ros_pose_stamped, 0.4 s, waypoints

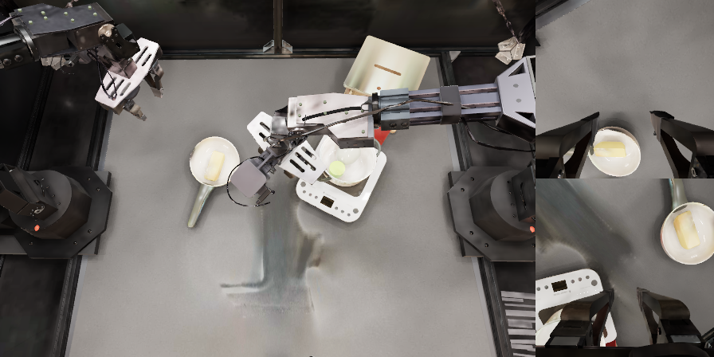R 71 -6 117, 10 10 -99, 64 75 15, 27. L 190 260 140, 0 -1 -100, 91 -42 0, 51. Camera -202 1 766, 35 3 -94, 1 -100 -3
right_pose: {position: {x: 0.0711, y: -0.0064, z: 0.1173}, orientation: {x: 0.345, y: 0.936, z: 0.066, w: 0.030}}
right_gripper: {position: 0.0274}
left_pose: {position: {x: 0.1895, y: 0.2602, z: 0.1400}, orientation: {x: 0.842, y: 0.540, z: -0.003, w: 0.005}}
left_gripper: {position: 0.0510}

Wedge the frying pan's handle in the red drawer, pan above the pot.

right_pose: {position: {x: 0.0695, y: 0.0899, z: 0.0895}, orientation: {x: 0.347, y: 0.934, z: 0.079, w: 0.033}}
right_gripper: {position: 0.0284}
left_pose: {position: {x: 0.1895, y: 0.2602, z: 0.1400}, orientation: {x: 0.842, y: 0.539, z: -0.002, w: 0.005}}
left_gripper: {position: 0.0514}
